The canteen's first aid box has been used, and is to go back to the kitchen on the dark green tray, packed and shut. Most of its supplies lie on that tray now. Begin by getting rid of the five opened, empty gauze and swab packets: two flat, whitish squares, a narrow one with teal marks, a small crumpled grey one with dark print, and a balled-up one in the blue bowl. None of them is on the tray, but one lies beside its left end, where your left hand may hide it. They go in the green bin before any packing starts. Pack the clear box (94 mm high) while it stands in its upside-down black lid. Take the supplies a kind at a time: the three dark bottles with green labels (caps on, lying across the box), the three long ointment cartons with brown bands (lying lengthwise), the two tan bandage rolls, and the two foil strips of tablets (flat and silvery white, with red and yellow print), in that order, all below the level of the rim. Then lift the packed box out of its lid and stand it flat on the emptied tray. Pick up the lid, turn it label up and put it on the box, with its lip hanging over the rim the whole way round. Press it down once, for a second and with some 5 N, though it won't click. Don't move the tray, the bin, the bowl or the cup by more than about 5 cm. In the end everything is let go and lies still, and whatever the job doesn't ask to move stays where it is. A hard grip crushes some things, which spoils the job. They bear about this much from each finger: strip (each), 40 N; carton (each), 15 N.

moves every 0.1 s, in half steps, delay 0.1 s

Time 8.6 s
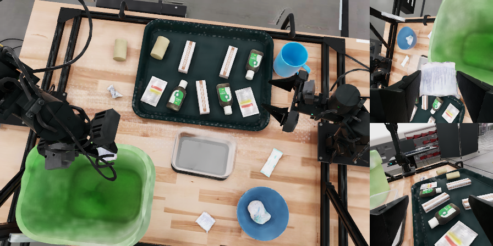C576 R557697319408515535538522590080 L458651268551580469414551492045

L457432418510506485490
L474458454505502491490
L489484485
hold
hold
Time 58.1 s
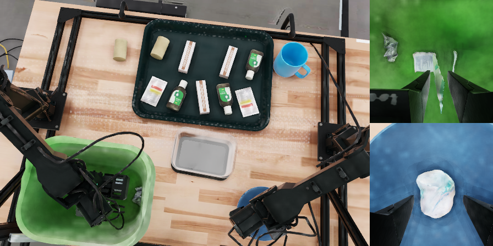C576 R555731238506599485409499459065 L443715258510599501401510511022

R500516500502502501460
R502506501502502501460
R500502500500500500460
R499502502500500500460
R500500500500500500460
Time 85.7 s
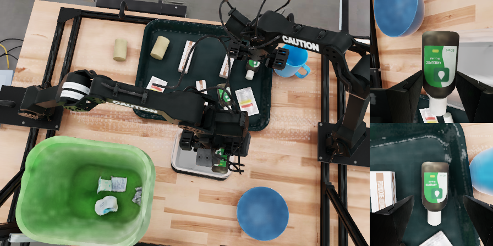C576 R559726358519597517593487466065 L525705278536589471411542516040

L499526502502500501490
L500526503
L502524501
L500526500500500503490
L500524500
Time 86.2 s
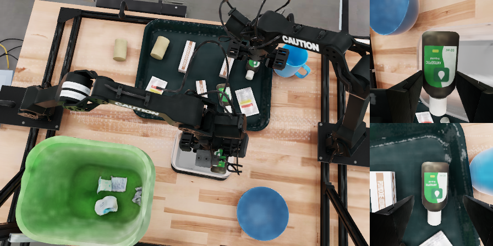C576 R559726358519597517593487466065 L525711278536589472410541517040

L500526500
L502524501
L500524500
L502524501
L500526500
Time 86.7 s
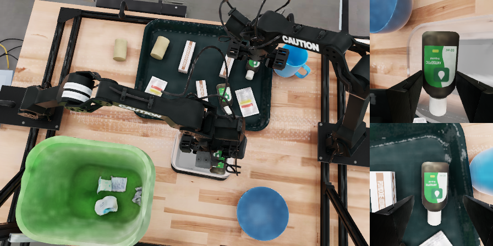C576 R559726358519597517593487466065 L525717278535589472410541517040

L500526500
L500526500500500503490
L500526500
L502522501
L500524500
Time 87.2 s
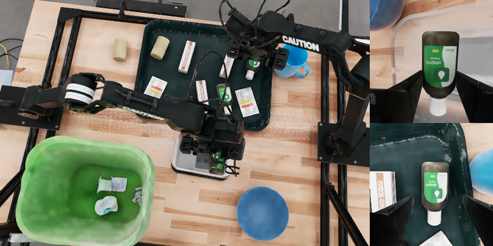C576 R559726358519597517593487466065 L525723278534590472410540517040

L500526500
L500528500
L500526500
L498524499500500503490
L500526500
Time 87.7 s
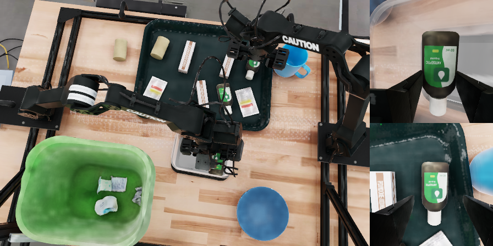C576 R559726358519597517593487466065 L526729278534590472410539517040

L500516500502500501514
L500506500500500500509
L500502500500500500506
hold
hold
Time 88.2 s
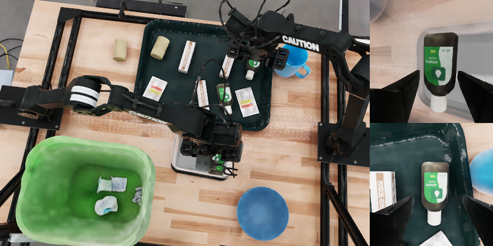C576 R559726358519597517593487466065 L526732278533590472409539517049

hold
L499474502498500499500
L497446500498500496500
L499418502498500493500
L497410500498500493500
L497406500498500493500
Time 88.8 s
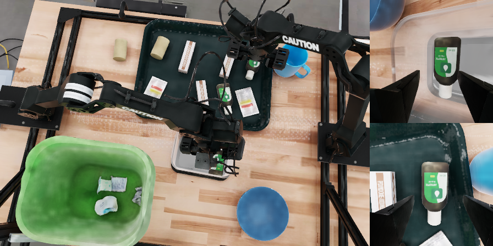C576 R559726358519597517593487466065 L525720278536589471411542516049

L497404500498500490500
L497404500498500490500
L499406502498500493500
L500444500
L498482499
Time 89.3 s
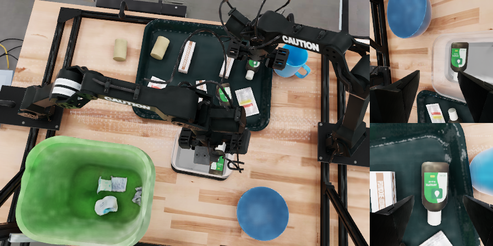C576 R559726358519597517593487466065 L526698278542586470414548516049

L500504500
hold
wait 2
L498500509500496500500
L498498533497486503500
L493500566495472509500
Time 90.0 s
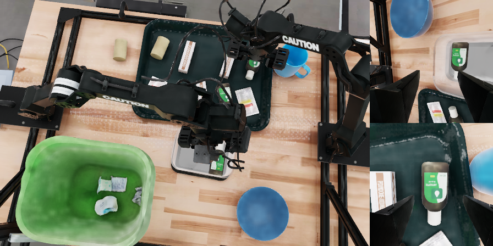C576 R559726358519597517593487466065 L525697279542586470413547514049

L487500597491458513500
L479502622488444516500
L465502642487434518500
L450502655486426519500
L435504658483420520500
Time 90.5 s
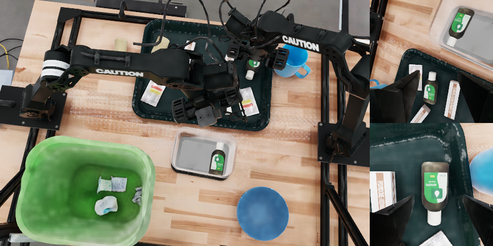C576 R559726358519597517593487466065 L520696307542589483411536470049

L419506658481414518500
L405508653483412517500
L393510643481412516500
L386510626481412513500
L383512611481414513500
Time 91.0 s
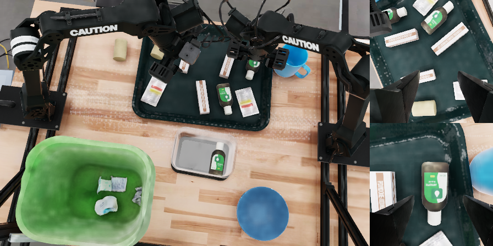C576 R559726358519597517593487466065 L498697344535594499454516413049

L385512593485420511500
L392512573487428509500
L405512555489436506500
L421510540490448505500
L440508527493462505500
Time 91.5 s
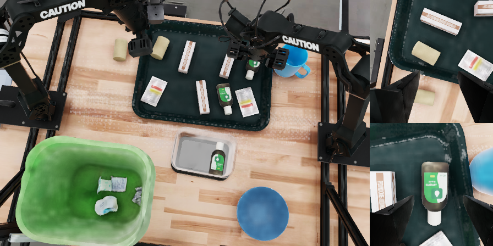C576 R559726358519597517593487466065 L473699364525597508515504401049

L463506515496478502500
L485502505499492502500
hold
hold
hold
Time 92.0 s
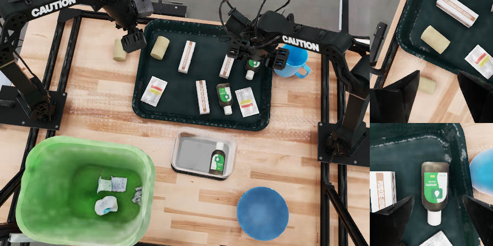C576 R559726358519597517593487466065 L467699366522597509529503404049

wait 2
R498506499
R498516499502502501500
R498522496500502500494
R498522496500502500494
R500520497
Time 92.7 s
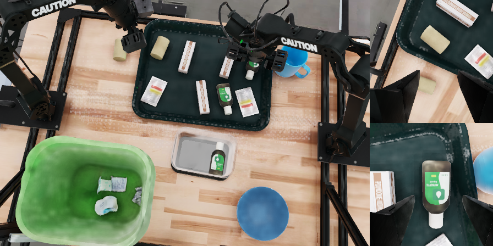C576 R559728357519597517593488465062 L467699366522597509528503404049

R501522498
R501522498
R500520500
R501512498498500499470
R501506498498500499470
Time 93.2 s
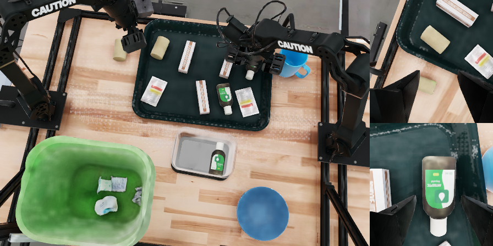C576 R559733357519597517593488465055 L467699366522597509528503404049

R500500500500500500481
R501502498500500500490
R501502498500500500490
R501502498498500499490
R500472497
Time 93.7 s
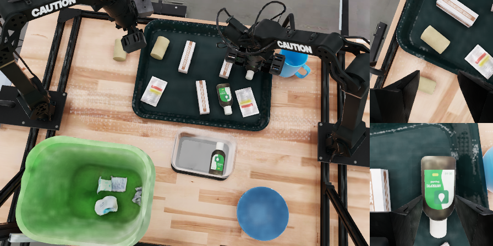C576 R559733357519597517593488465041 L467699366522597509529503404049

R500440497
R484428478505498510490
R470432461510494519490
R458440448513492525490
R455446442513490527490
